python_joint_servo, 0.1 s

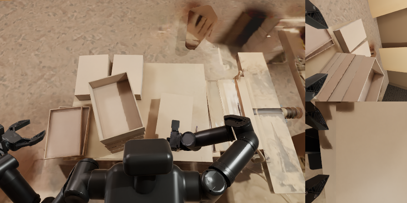R joints 101 -133 -51 -129 -141 -13 -60, 228 -135 90, 0 0 -100, -12 -99 0, 103. L joints 28 36 77 -119 11 48 -94, 264 550 427, 71 -41 -57, -49 -87 2, 103. Camera 1 -33 1341, 40 2 -91, 2 -100 -1
right.servo_j([1.761, -2.319, -0.895, -2.248, -2.454, -0.233, -1.048])
right.gripper.move(0.103)
left.servo_j([0.496, 0.623, 1.338, -2.075, 0.188, 0.833, -1.637])
left.gripper.move(0.103)

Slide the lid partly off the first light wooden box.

right.servo_j([1.772, -2.336, -0.894, -2.204, -2.459, -0.218, -1.022])
